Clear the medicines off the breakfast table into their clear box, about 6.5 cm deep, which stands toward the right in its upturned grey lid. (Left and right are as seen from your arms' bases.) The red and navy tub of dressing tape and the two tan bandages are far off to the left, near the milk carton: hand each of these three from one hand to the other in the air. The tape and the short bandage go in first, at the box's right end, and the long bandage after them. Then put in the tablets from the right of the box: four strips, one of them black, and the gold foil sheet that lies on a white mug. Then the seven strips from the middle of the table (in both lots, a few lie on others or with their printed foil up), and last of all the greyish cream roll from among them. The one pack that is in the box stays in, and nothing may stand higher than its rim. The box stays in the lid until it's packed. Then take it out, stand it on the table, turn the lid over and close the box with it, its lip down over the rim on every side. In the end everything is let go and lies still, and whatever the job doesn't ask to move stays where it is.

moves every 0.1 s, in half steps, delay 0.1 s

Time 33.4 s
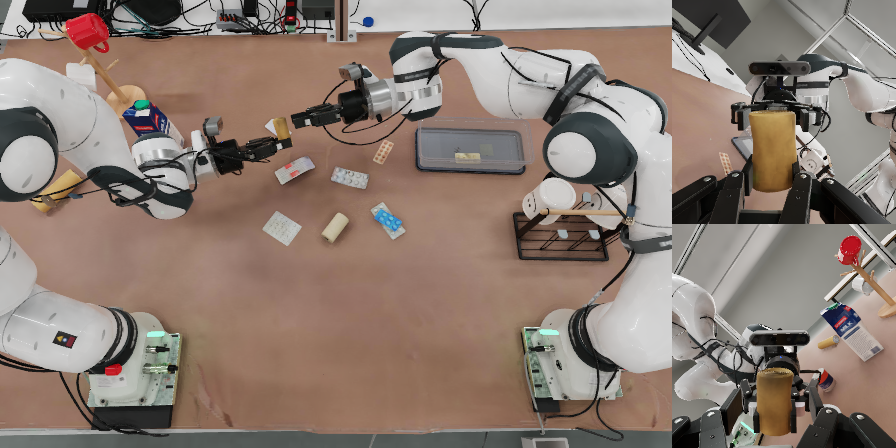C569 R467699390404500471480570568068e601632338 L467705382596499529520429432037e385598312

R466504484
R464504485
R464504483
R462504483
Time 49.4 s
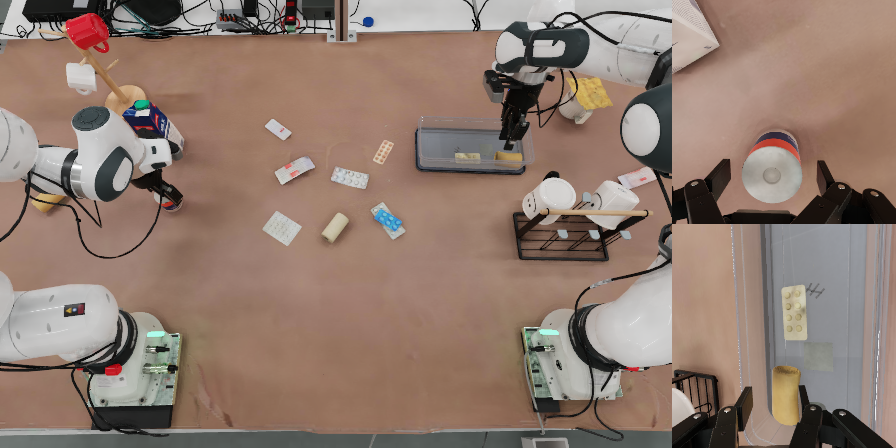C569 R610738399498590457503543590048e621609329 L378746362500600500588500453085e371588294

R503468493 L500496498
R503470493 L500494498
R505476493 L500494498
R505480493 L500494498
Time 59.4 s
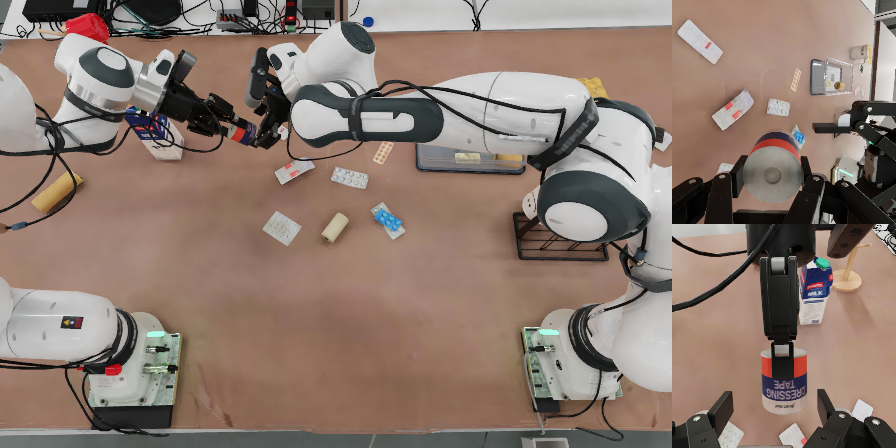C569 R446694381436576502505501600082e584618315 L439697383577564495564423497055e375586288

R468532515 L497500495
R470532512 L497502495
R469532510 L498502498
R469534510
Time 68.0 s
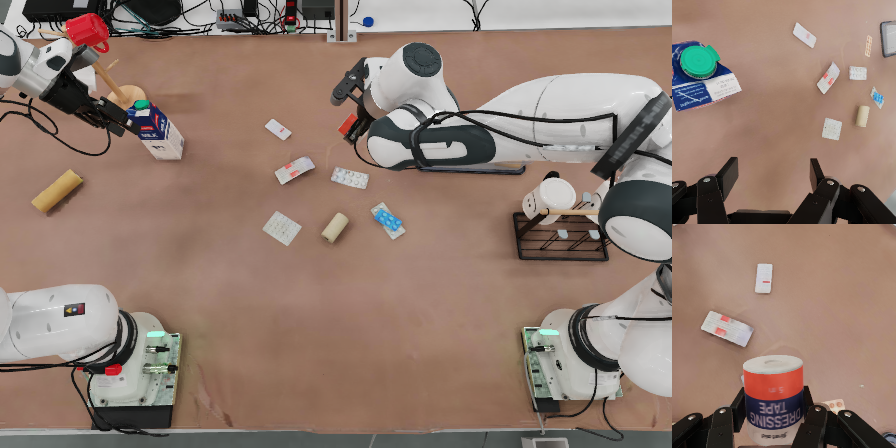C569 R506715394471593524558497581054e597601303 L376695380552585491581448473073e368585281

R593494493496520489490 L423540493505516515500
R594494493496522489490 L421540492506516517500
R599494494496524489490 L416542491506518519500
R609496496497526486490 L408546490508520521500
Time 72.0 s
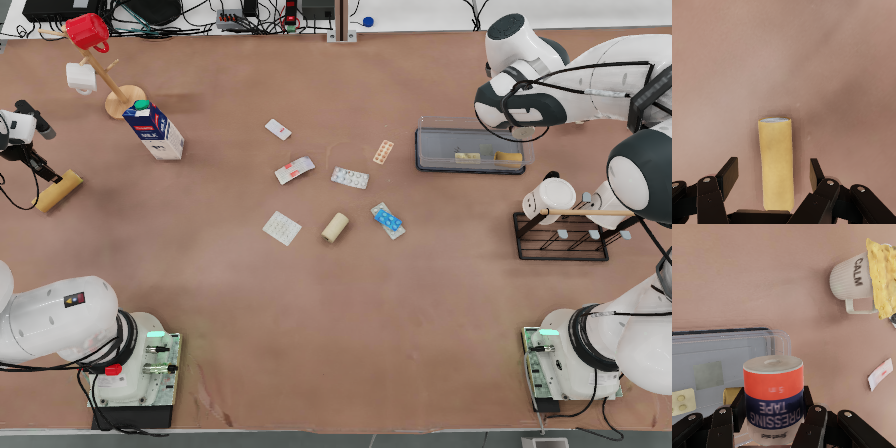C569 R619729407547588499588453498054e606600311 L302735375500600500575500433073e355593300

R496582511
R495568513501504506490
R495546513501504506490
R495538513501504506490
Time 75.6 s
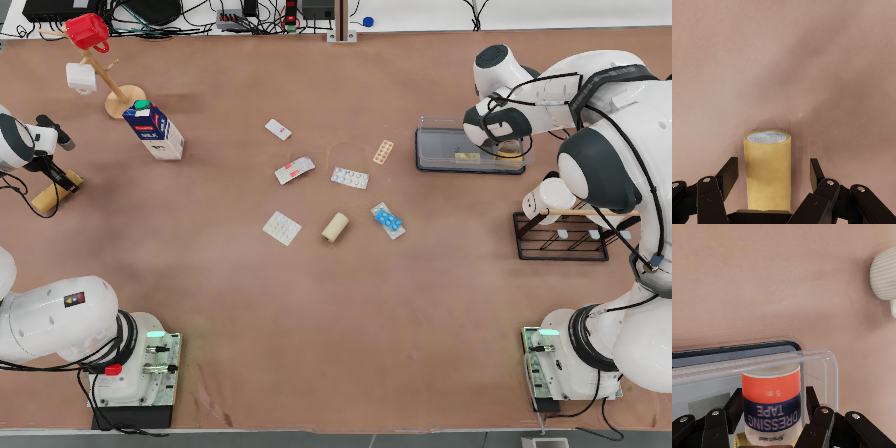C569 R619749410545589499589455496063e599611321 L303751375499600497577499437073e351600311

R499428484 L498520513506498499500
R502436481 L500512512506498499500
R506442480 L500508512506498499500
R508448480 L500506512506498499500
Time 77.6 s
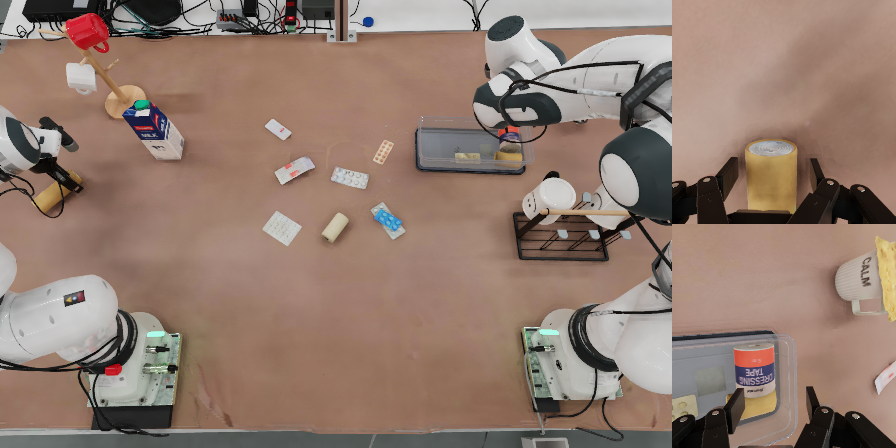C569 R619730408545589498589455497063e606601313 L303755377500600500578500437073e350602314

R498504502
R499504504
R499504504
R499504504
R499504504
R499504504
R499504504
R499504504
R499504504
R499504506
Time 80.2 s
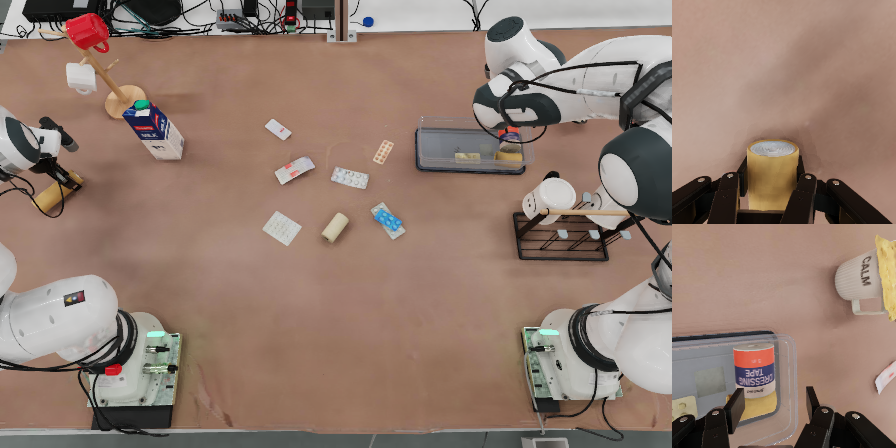C569 R619731408545589498589455496063e605601313 L303755377500600500578500437045e350602314

hold
hold
hold
hold
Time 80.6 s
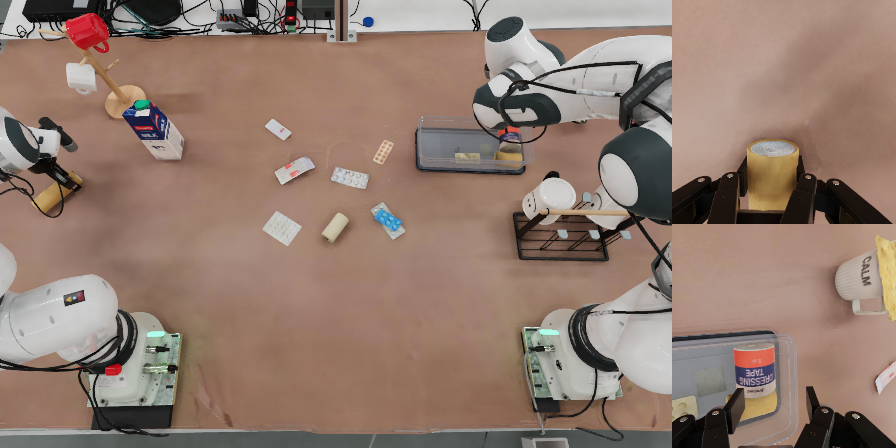C569 R619731408545589498589455496063e605601313 L303755376500600499578499437045e349602314

hold
R473492495499498506508 L500470502
R445484493498496513508 L502440502
R432480489499496515508 L502424502
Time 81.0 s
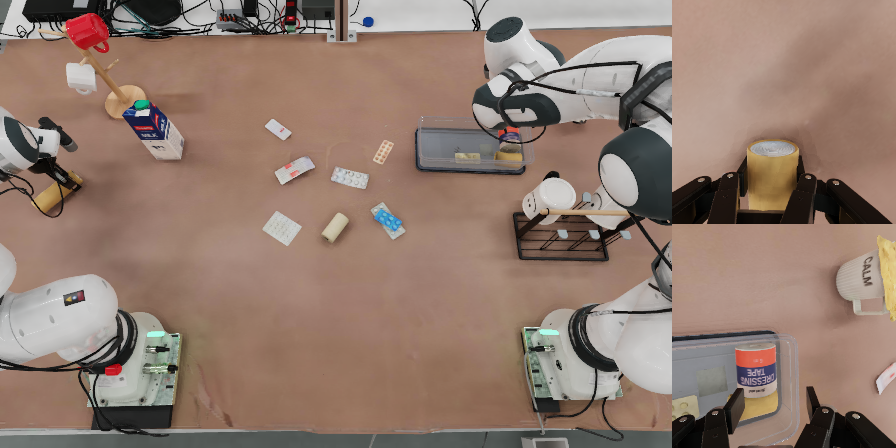C569 R618731408545589498589455497063e605601313 L303754376501600499578499437045e349602314

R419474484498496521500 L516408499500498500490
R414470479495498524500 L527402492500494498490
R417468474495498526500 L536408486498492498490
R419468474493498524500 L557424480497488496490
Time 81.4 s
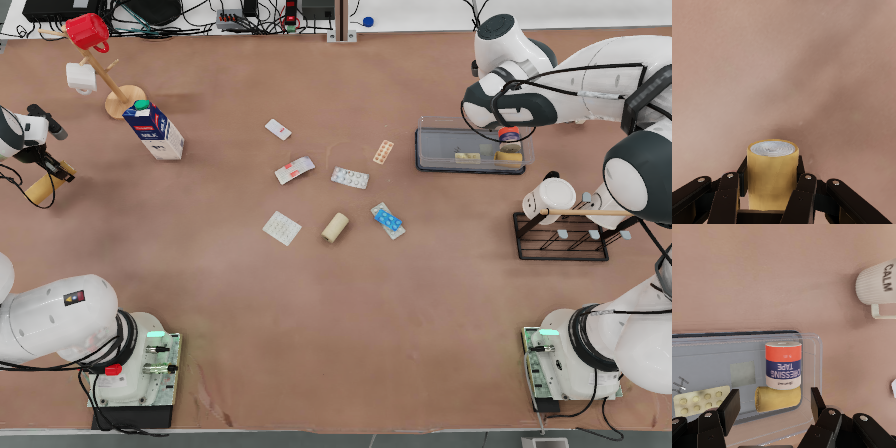C569 R607729408539592501592461499071e606600311 L305742378504600500578497438042e352596306

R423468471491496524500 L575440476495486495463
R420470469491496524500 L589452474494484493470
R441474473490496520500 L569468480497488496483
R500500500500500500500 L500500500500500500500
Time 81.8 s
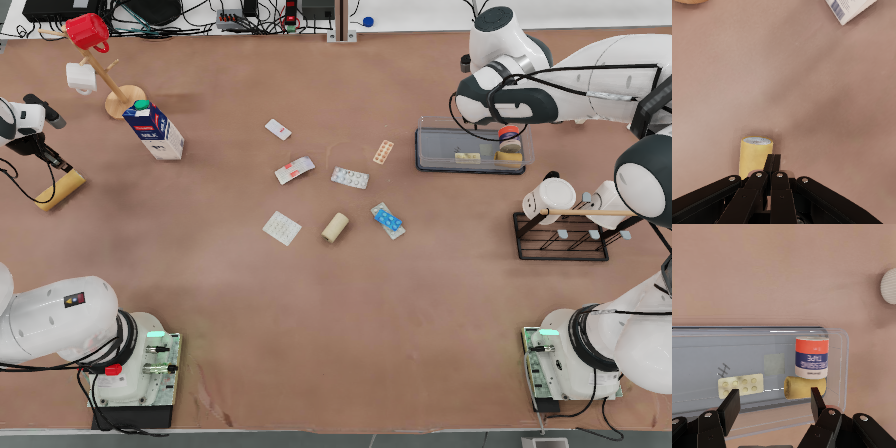C569 R597726407532595502595468501071e607599309 L314733377509600499581492441003e356592299

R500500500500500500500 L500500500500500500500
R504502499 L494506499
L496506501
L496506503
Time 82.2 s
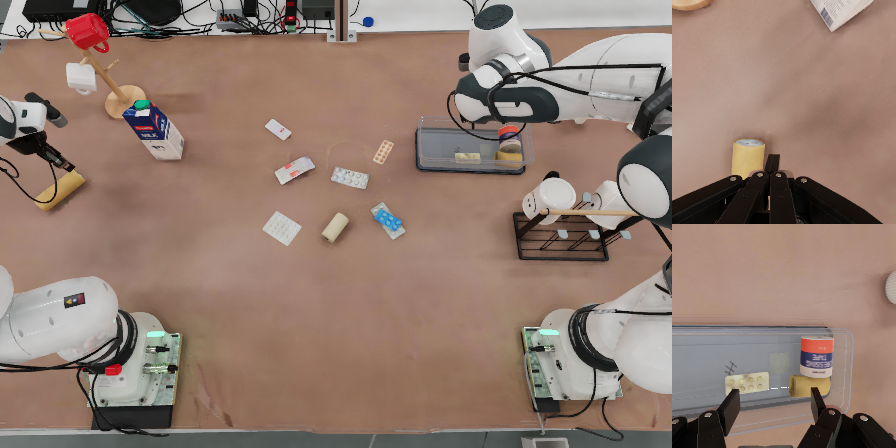C569 R595725407530595502595470501071e607598309 L317731376510600499581491442001e358590297

L496506503
L496506503
L496506503
L496506503
L474512501499502506540
L457516501500506510540
L445518501500508512540
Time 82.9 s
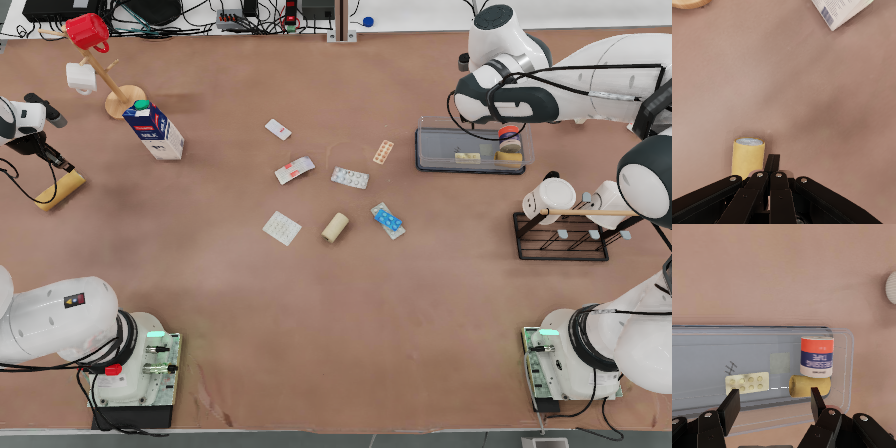C569 R595725407530595502595470501071e607598309 L316731376510600499581491442008e357590297

L452518504500508512540
L454518503500508512540
L456516505500510512535
L458514503500510512523
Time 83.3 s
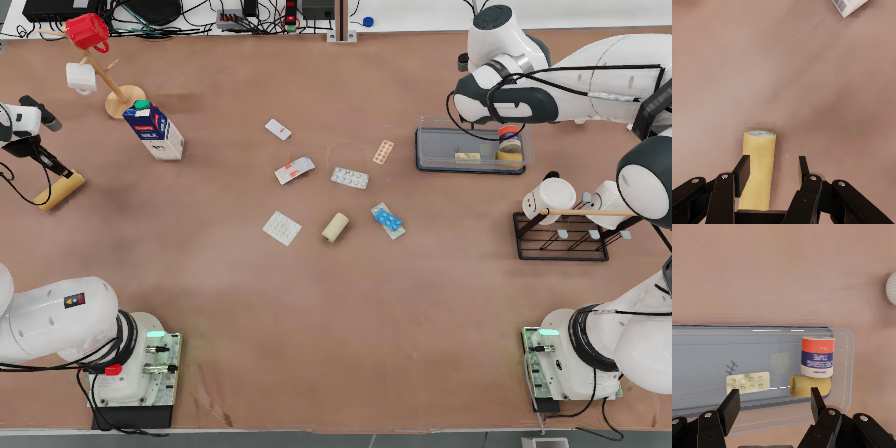C569 R594725407530595502595470502071e607598309 L311733375507600499580494440052e357591298

L458512503500508512510
L460512502500508512500
L462512502500508510500
L462512502500508510500
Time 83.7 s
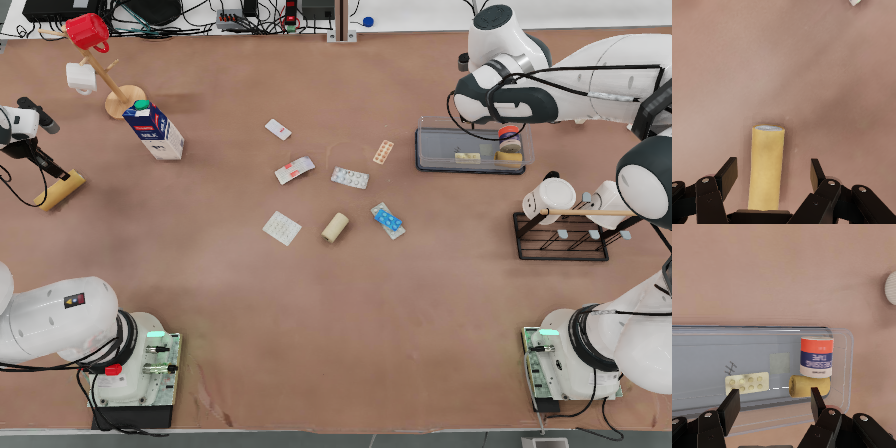C569 R595725407530595502595470501071e607598309 L308734375504600500579497438074e356592299

L462512502498508511500
L467510501498506511500
L474508503500504508500
L478508504500504508500
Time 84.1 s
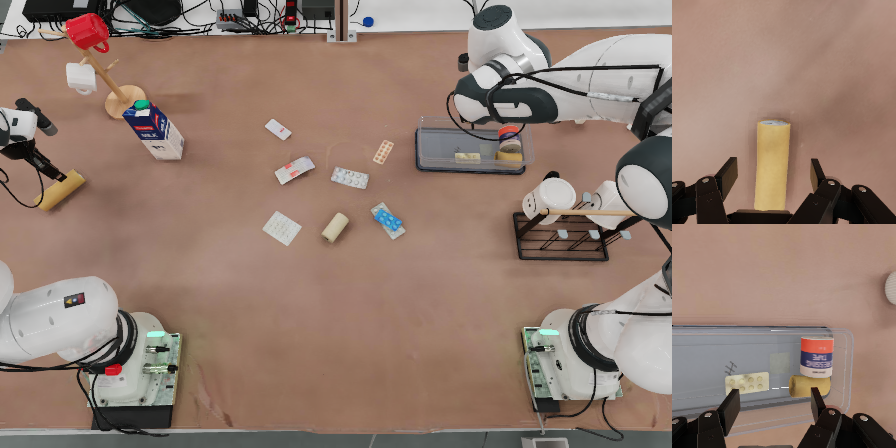C569 R595725407530595502595470501071e607598309 L305734375503600500578498437074e355592300

L480506504499504506500
L482506502499504506500
L482506502499504506500
L484506501499502506500
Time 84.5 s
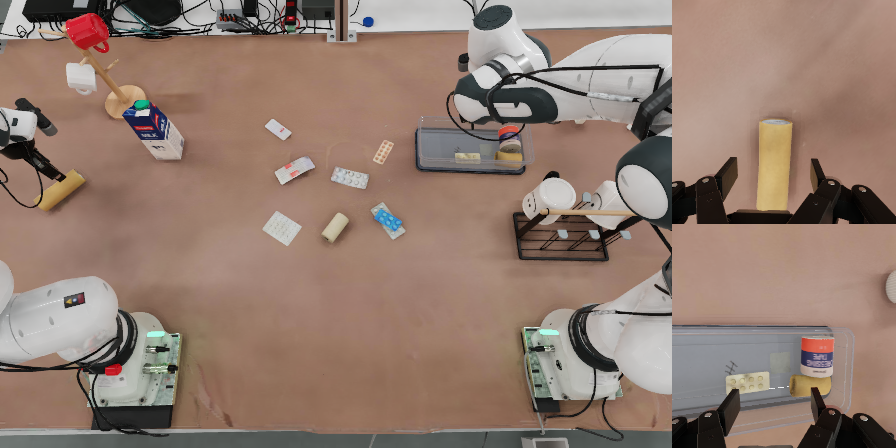C569 R595725407530595502595470501071e607598309 L304734375502600500577499436074e355592300

L490506502
L496504503
hold
hold
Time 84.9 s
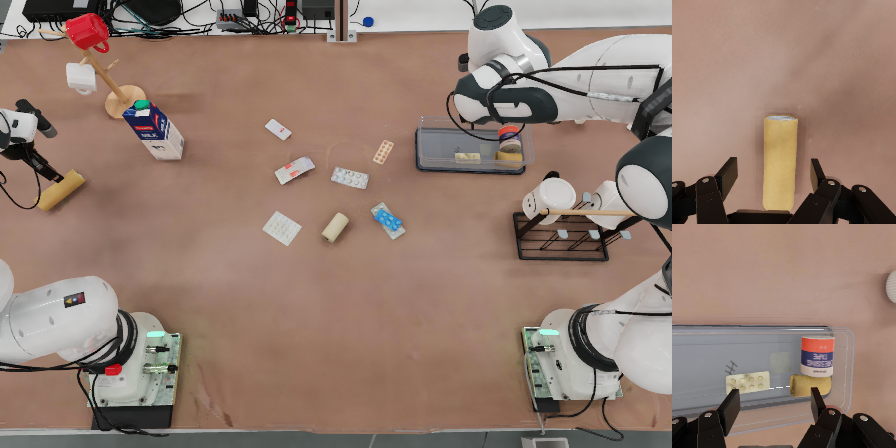C569 R595725407530595502595470501071e607598309 L302735375500600499576500435074e355593301

hold
L502498502
L504498501
L504498501
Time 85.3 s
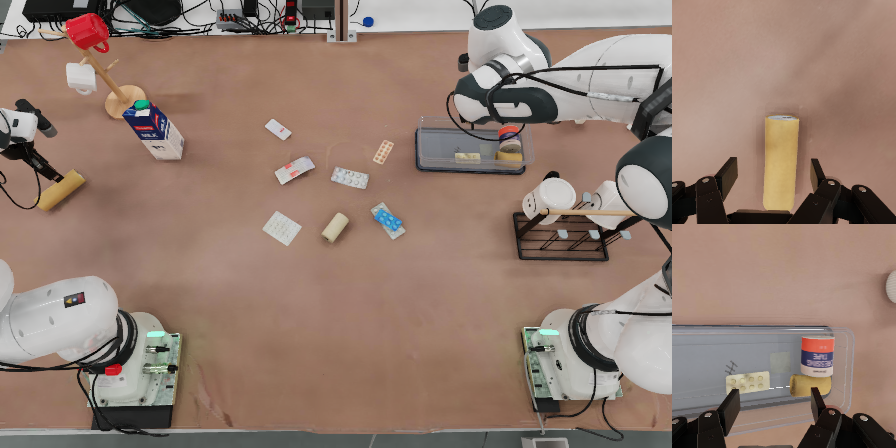C569 R595725407530595502595470501071e607598309 L302735375499600499577500436074e354593301

hold
hold
hold
L509522502
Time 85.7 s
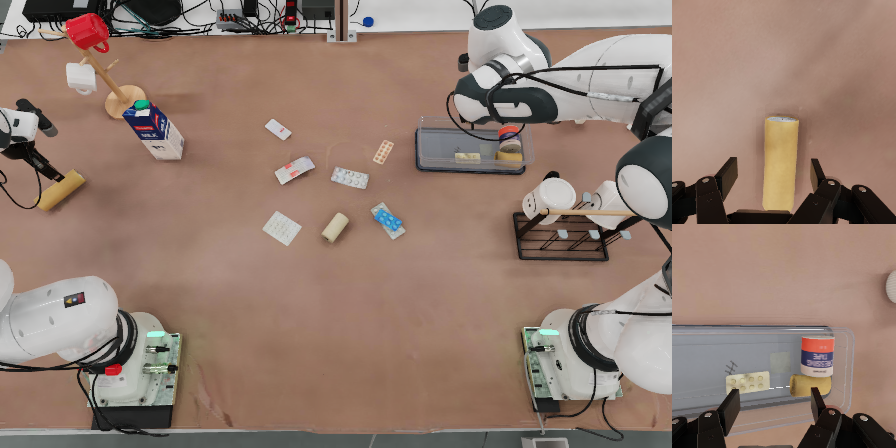C569 R595725407530595502595470501071e607598309 L302735376499600499577500436074e354593302

L515546505502502498500
L517566505
L517574503
L512562500
L508552498
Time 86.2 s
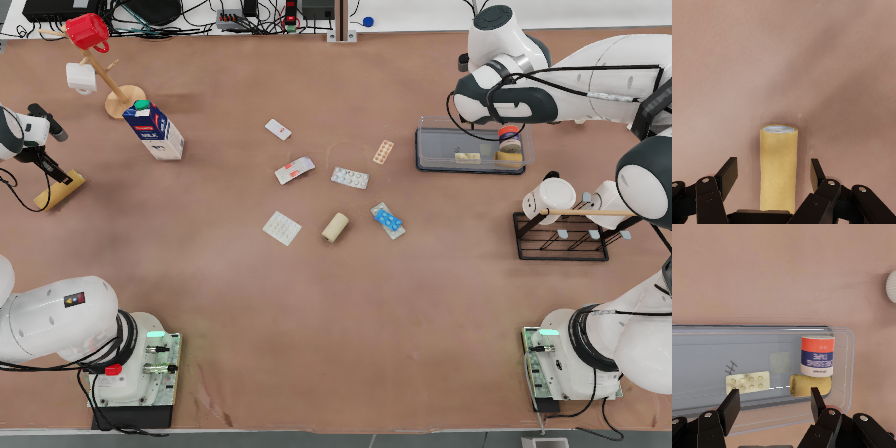C569 R595725407530595502595470501071e607598309 L304741377499600499576501435074e353595305

L504540499
L502532502
L502522502
L500522502
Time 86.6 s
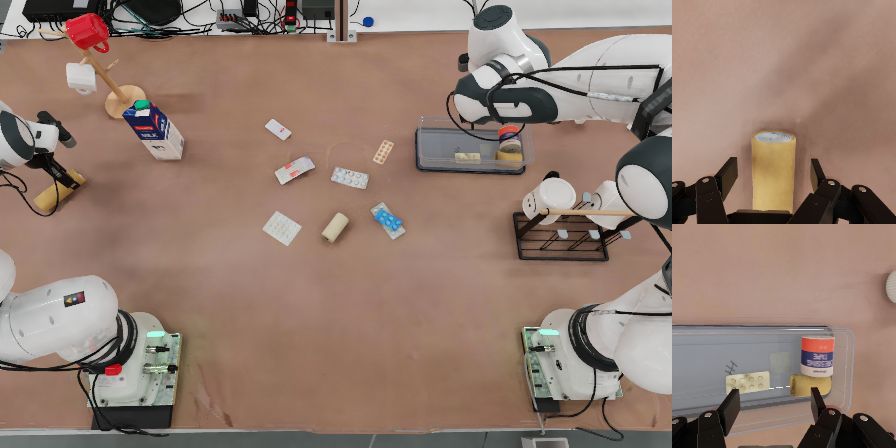C569 R595725407530595502595470501071e607598309 L305749376499600499576500435074e352598310

L501522504
L501524504
L501526504
L501526504
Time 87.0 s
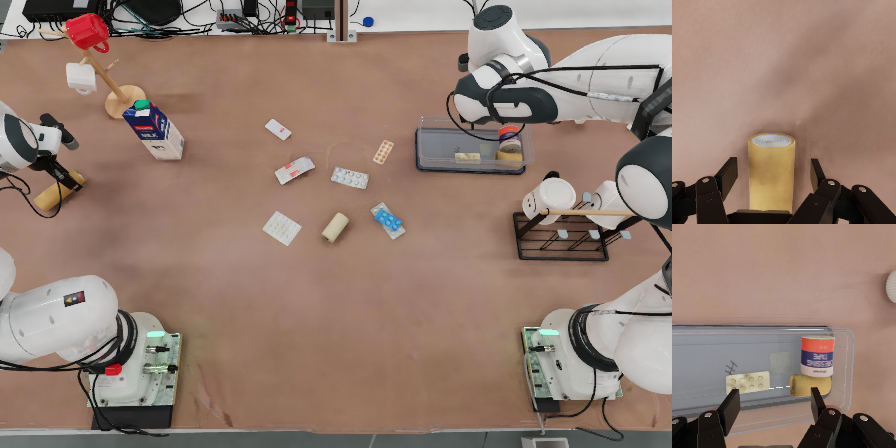C569 R595725407530595502595470501071e607598309 L305751376499600499576500435074e351599311

L499522504
L499516504
L499510504
L499506504
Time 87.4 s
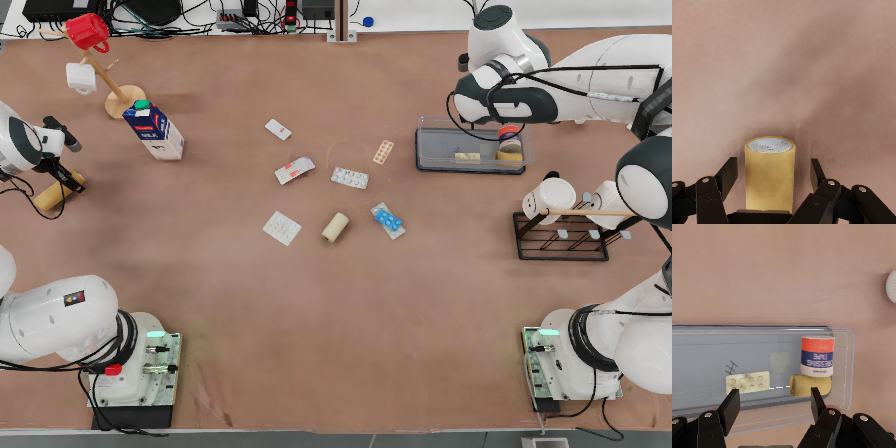C569 R595725407530595502595470501071e607598309 L305753376499600499576500435074e350601313

L498504502
L498504502
L498504500
hold
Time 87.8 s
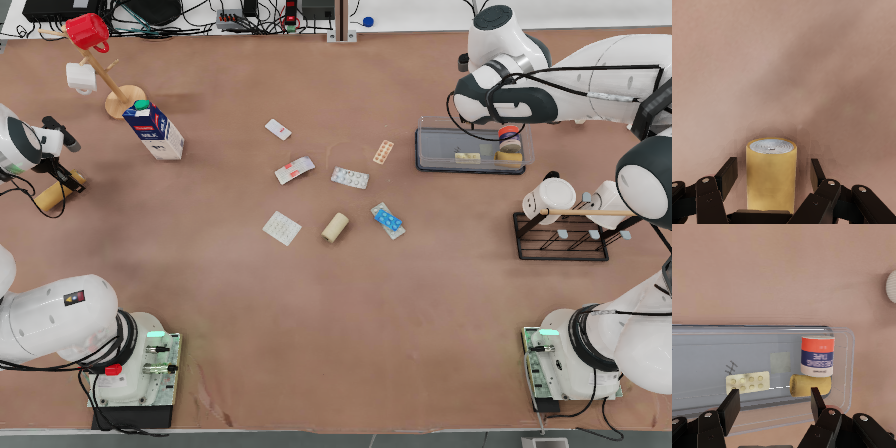C569 R595725407530595502595470501071e607598309 L305754377500600500576500436074e350601313

hold
hold
hold
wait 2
L500500500500500500460
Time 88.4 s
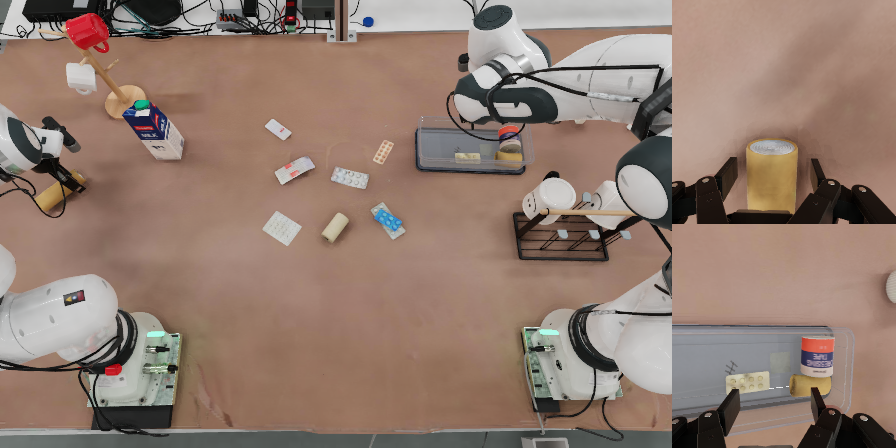C569 R595725407530595502595470501071e607598309 L305754377500600500576500435074e350601313

L500500500500500500460
L500500500500500500460
L500500500500500500460
L502500498500500500460
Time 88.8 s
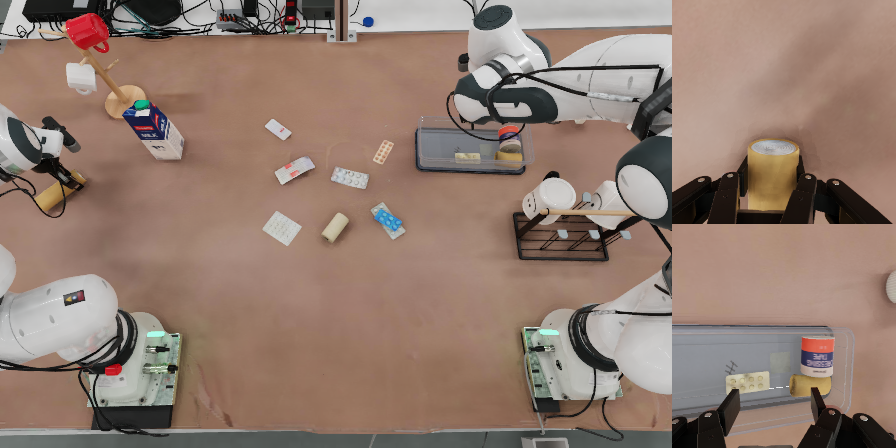C569 R595725407530595502595470501071e607598309 L305754377500600500576500435045e350601313

L502500498500500500460
L502500498500500500460
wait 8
R477494497499498506500 L502470498
R454488493498498511500 L502440498
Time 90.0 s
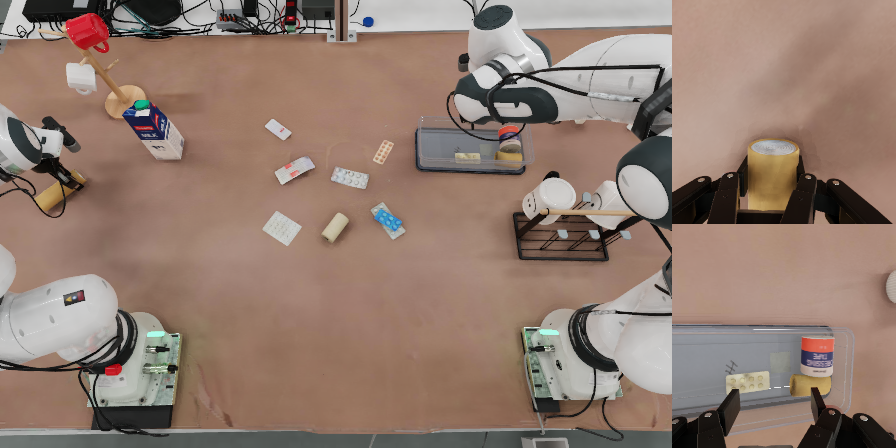C569 R594725406530596502595470501071e607598309 L305754377500600500576500435045e350601313

R443484491498496513500 L504424497
R433480491499496515500 L519400494498498498490
R427480493497496515500 L534388487497496495490
R431480494497496515500 L541390483495494495490
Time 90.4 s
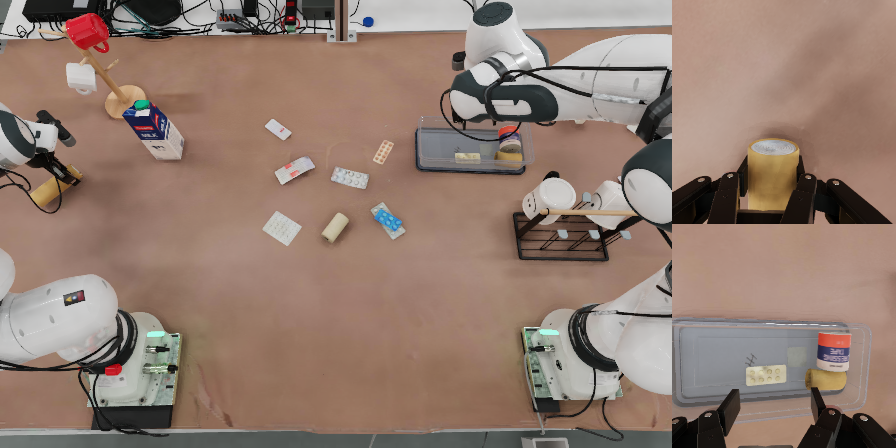C569 R587723405523597501597477503071e608597307 L306748379501600501576500435045e351598309

R432480496497496515500 L560404475494488493490
R434480497497496513500 L578418472494486491490
R433480500497496513500 L589430467492484489490
R451486502498496509500 L572448471494486491490
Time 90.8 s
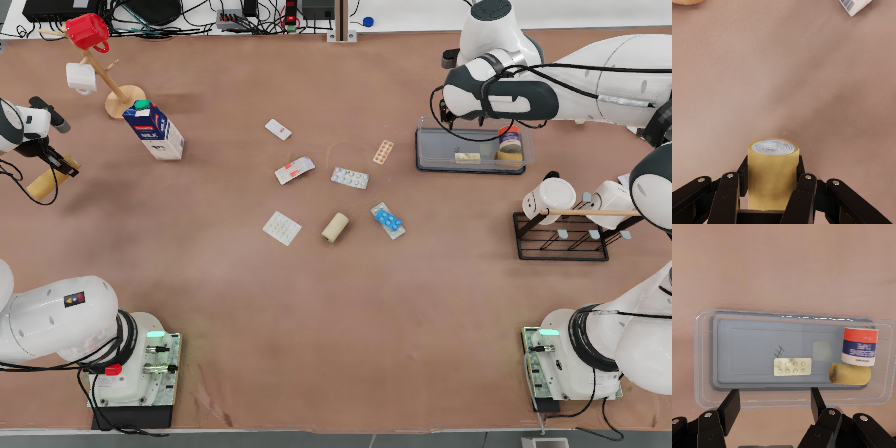C569 R577721402515599501599485505071e608596306 L313736378506600500578496438045e356593301

R451486502496496509500 L576450474494484491490
R449486500496498511500 L581450477496482489490
R441482500495498513500 L593446477495480487490
R451484502496498509500 L578452480496484489490
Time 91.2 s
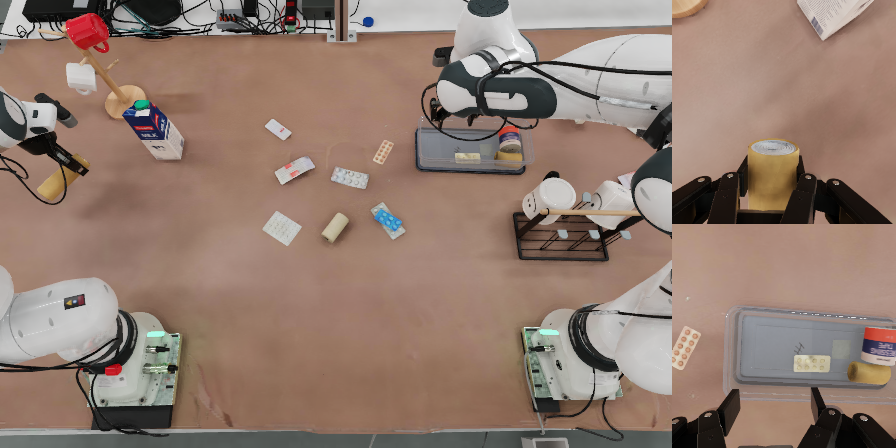C569 R569719401509600500599491507071e608596305 L324732377511599499582490443045e359590296

R451484502496496511500 L579448478496484489490
R447484503496496511500 L585446476496482489490
R441484500495496513500 L595444476495480487490
R454486503496498509500 L577450478496484489490
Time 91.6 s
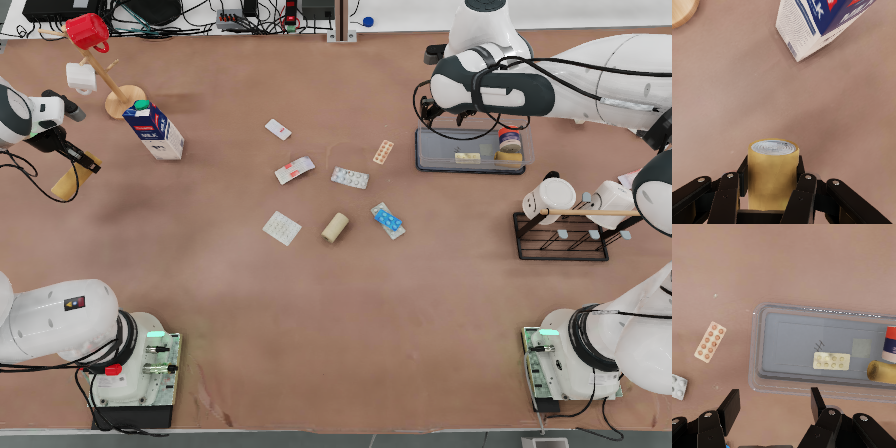C569 R563717400504600499600496509071e608596305 L333728376516599498584485448045e362588292

R451486502496498509500 L579450478496484489490
R447486503496498511500 L581448475496484489490
R441484500495496513500 L593444475495482487490
R454488503496498511500 L575452476496484491490
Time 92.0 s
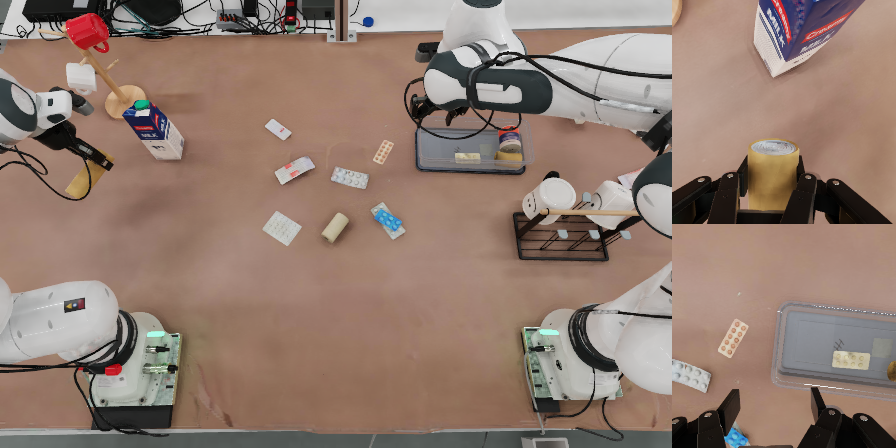C569 R555715399498600499599502510071e608596304 L344723375523597498586479453045e364586287

R452486504496498511500 L579448476496484489490
R447486503494498511500 L583448475496482489490
R439484500495496513500 L592444473495480487490
R451488502496496509500 L573452477496484491490
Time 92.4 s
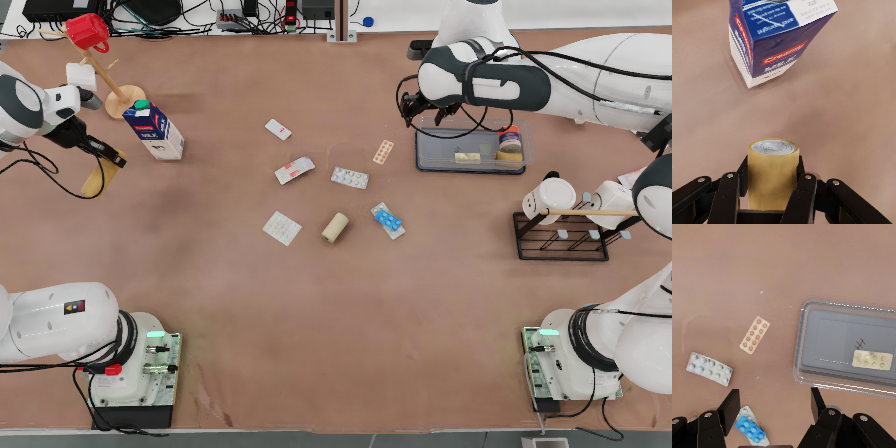C569 R547712397490600497599510512071e607596304 L357718374530595499587472460045e367585282

R449490502496496509500 L577450476496484489490
R447490503494498511500 L581450475493484487490
R439488502495496513500 L591446475493482487490
R452492506494498509500 L573454477494486491490
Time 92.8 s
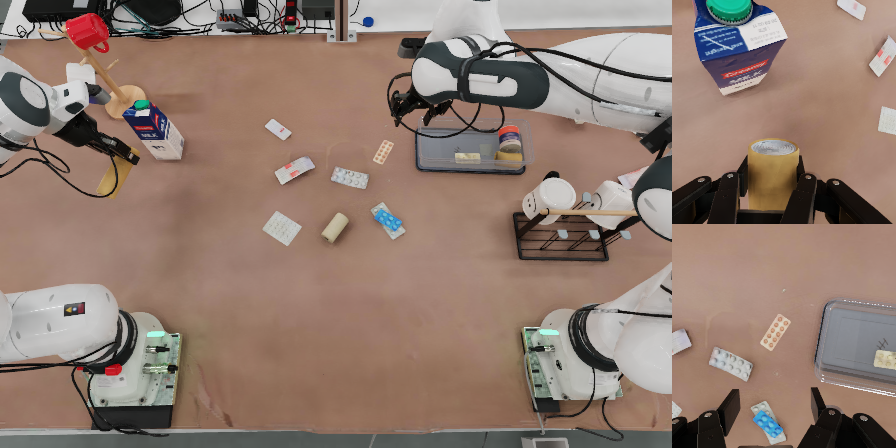C569 R539709396484599496598516514071e607596304 L368714373536593500588466466045e369584277

R448494507494498509500 L578454480496484491490
R444494505494498511500 L582456481496482489490
R436494505495496513500 L594454483495480485490
R447500509496496509500 L574460483494486489490
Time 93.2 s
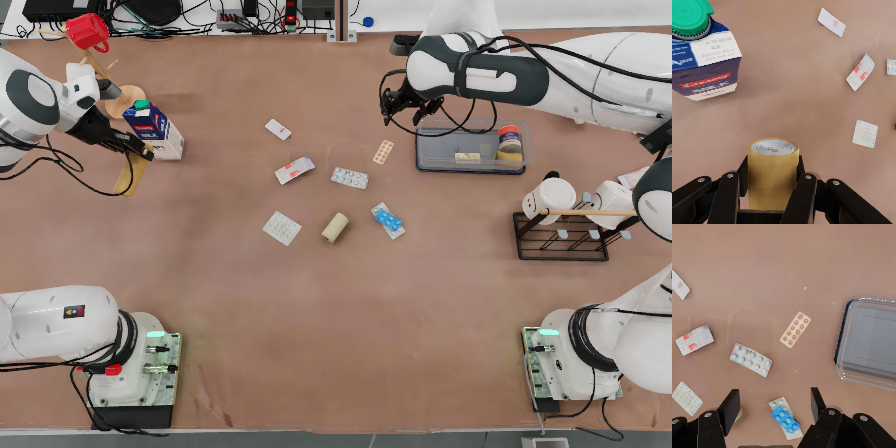C569 R532706394478597495596522515071e607596304 L379710373541591502588461473045e371584273

R445502511496496509500 L577464488494486489490
R441502512494496511500 L580466494493484487490
R433500512495496513500 L594468499493480485490
R446504513494498509500 L573472497494484491490
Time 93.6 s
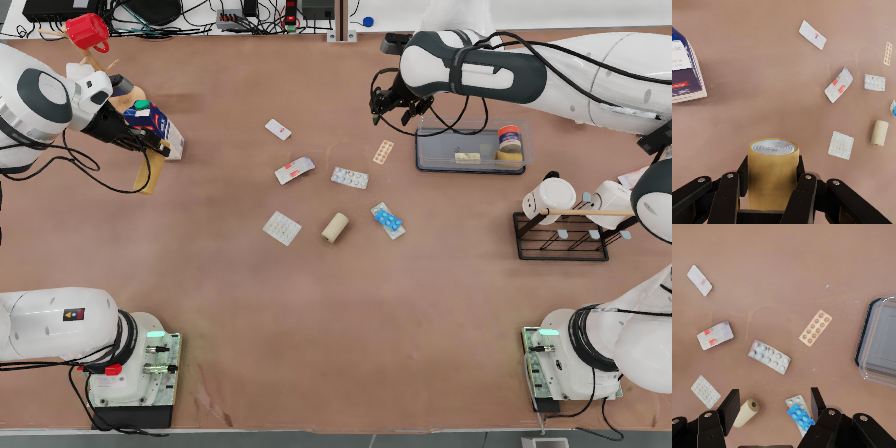C569 R525704392473596493594528517071e606596304 L391707374547588503586454479045e372584272

R444504514494498509500 L574476503494484491490
R439502511494498511500 L576478513496484491490
R431500510495496513500 L588480521496482489490
R443502512494496511500 L569486517496484491490
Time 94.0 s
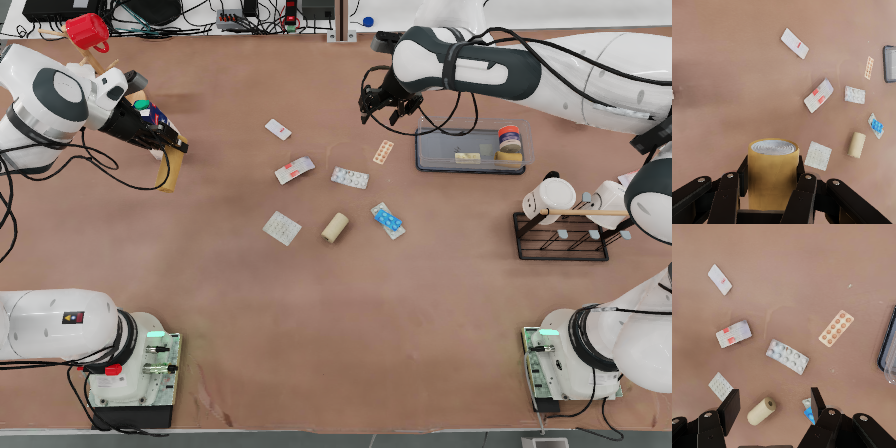C569 R517702391467594492592534518071e604597305 L402705375553585505584448485045e373584272

R441502512494496511500 L572490522494484491490
R439502512494498511500 L577494527494484489490
R431500510495496513500 L588498533493482487490
R443504512494498511500 L572498530492486491490
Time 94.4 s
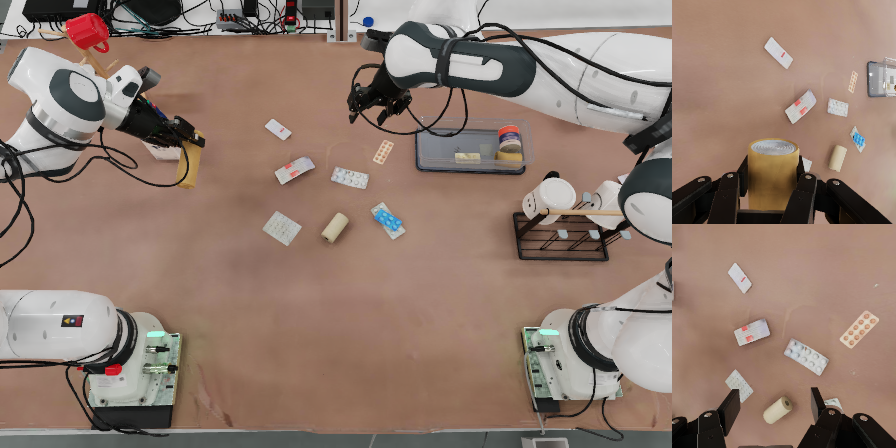C569 R510699390462592490590540519071e603599306 L413704377557581508582443491045e374584273

R441504512494498511500 L576500533492486491490
R437502513495498513500 L582496540492484489490
R429500513495496515500 L593494544493482485490
R442502514496496511500 L575496538494488489490
